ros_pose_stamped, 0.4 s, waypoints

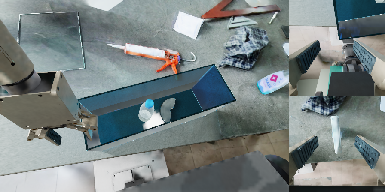R 416 -781 284, 17 -6 -98, -16 -99 4, 68. L 317 105 286, -29 2 -96, -5 -100 -1, 62. Base. Head -14 69. Camera 260 -15 631, 35 -17 -92, -22 -97 9
right_pose: {position: {x: 0.4163, y: -0.7808, z: 0.2844}, orientation: {x: 0.993, y: -0.077, z: 0.086, w: 0.025}}
right_gripper: {position: 0.0679}
left_pose: {position: {x: 0.3172, y: 0.1051, z: 0.2862}, orientation: {x: -0.989, y: 0.026, z: 0.144, w: 0.006}}
left_gripper: {position: 0.0617}
base: {forward: 0.0000, left: 0.0000, turn_left: 0.000}
head: {pan: -0.247, tilt: 1.200}

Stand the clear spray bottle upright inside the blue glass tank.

right_pose: {position: {x: 0.4184, y: -0.7829, z: 0.2783}, orientation: {x: 0.997, y: -0.032, z: 0.064, w: 0.004}}
right_gripper: {position: 0.0666}
left_pose: {position: {x: 0.3172, y: 0.1050, z: 0.2865}, orientation: {x: -0.990, y: 0.029, z: 0.139, w: 0.008}}
left_gripper: {position: 0.0619}
base: {forward: 0.0000, left: -0.0001, turn_left: 0.000}
head: {pan: -0.248, tilt: 1.193}
